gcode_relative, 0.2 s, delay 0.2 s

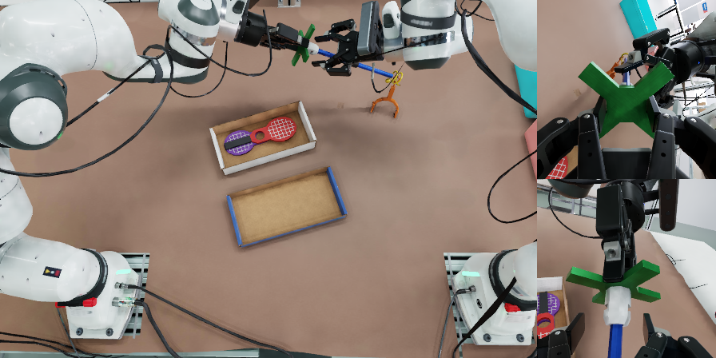R 564 -66 245, 21 89 -40, 97 -13 22, 65. L 568 -25 266, -2 -91 -42, -45 -37 81, 50. Camera -65 22 1036, 33 4 -94, 1 -100 -4

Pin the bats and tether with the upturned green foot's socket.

T1 G91 G1 X0.0 Y0.0 Z0.0 A0.0 B0.0 C0.0 S65.8
T2 G91 G1 X0.0 Y-0.6 Z0.8 A0.8 B-14.9 C-7.7 S9.9
